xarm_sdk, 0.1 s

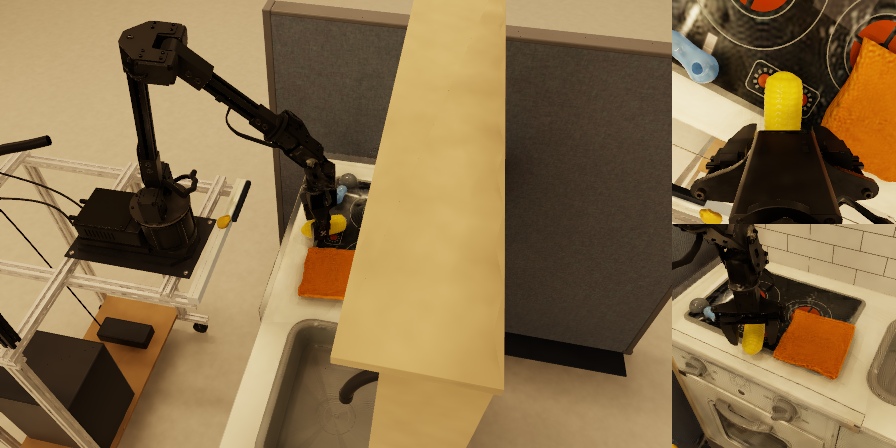R 254 46 32, 2 0 -100, 47 -88 1, 49. Camera 399 -572 753, -11 65 -75, 98 18 1
arm.set_servo_cartesian([254.1, 45.9, 31.9, 179.3, -1.2, 27.9])
arm.set_gripper_position(739)

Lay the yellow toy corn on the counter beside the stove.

arm.set_servo_cartesian([252.4, 45.6, 27.0, 179.5, -0.6, 28.3])
arm.set_gripper_position(115)
